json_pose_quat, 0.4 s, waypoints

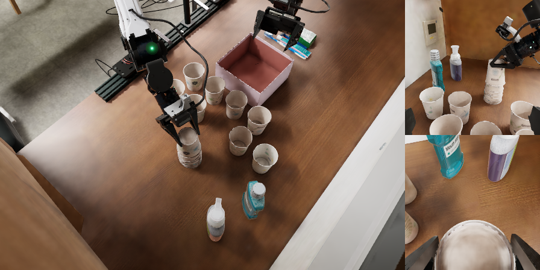R 399 -413 158, 76 -18 -63, -24 -97 -1, 54. L 405 -71 250, 23 -97 -1, -97 -23 2, 92. Camera 665 -661 871, -30 35 -89, 76 65 0
{"right": {"position": [0.399, -0.413, 0.158], "rotation": [0.049, 0.895, -0.111, 0.429], "gripper": 0.054}, "left": {"position": [0.405, -0.071, 0.250], "rotation": [0.441, 0.565, -0.434, 0.547], "gripper": 0.092}}

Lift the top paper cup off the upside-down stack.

{"right": {"position": [0.403, -0.411, 0.253], "rotation": [0.057, 0.883, -0.107, 0.453], "gripper": 0.048}, "left": {"rotation": [0.440, 0.564, -0.434, 0.547]}}
